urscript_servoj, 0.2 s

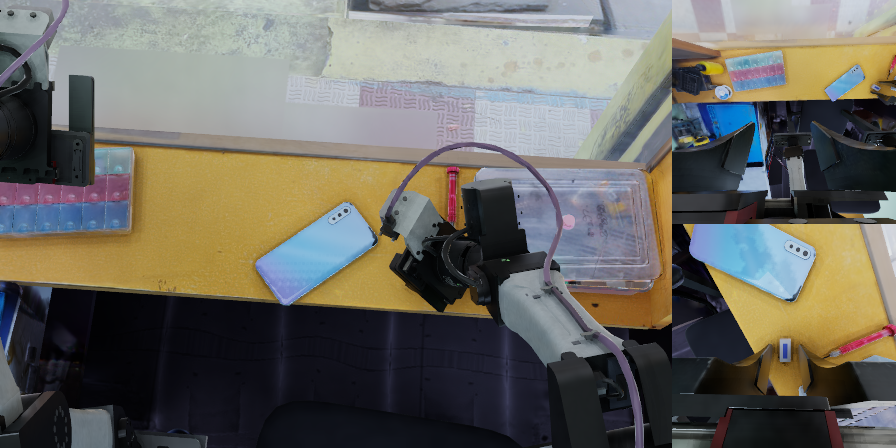R joints 15 88 37 -10 -29 -41, 274 -110 18, 28 59 -76, 90 -44 -1, 42. L joints 11 86 111 -88 6 11, 273 295 315, 47 0 -88, -1 -100 0, 87. Camera -42 -23 1086, 33 3 -94, 8 -100 0
servoj([0.2637, 1.5358, 0.6428, -0.1710, -0.5127, -0.7176]) # right
rq_move(132) # right
servoj([0.1971, 1.4931, 1.9327, -1.5310, 0.0987, 0.1836]) # left
rq_move(0) # left

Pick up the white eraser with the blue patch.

servoj([0.2619, 1.5338, 0.6413, -0.1732, -0.5144, -0.7213]) # right
rq_move(255) # right
